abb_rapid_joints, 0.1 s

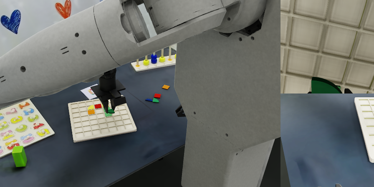R joints 41 -39 26 129 -1 -4 23, 190 -5 118, 38 86 -33, 91 -41 -1, 10. L joints 53 47 -90 -108 -42 -34 71, 418 115 53, -4 2 -100, 20 98 1, 23. Camera -370 612 779, 63 -51 -58, -63 -78 0
T_ROB_R: MoveAbsJ [40.8,-38.9,26.1,128.8,-0.7,-3.6,22.8], vmax, fine, tool0;
T_ROB_R: g_MoveTo 10.4;
T_ROB_L: MoveAbsJ [53.4,47.4,-90.1,-108.1,-42.3,-33.6,71.4], vmax, fine, tool0;
T_ROB_L: g_MoveTo 23.2;

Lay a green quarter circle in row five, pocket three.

T_ROB_L: MoveAbsJ [54.6,49.4,-90.4,-107.1,-45.1,-39.1,68.8], vmax, fine, tool0;
T_ROB_L: g_MoveTo 20.1;
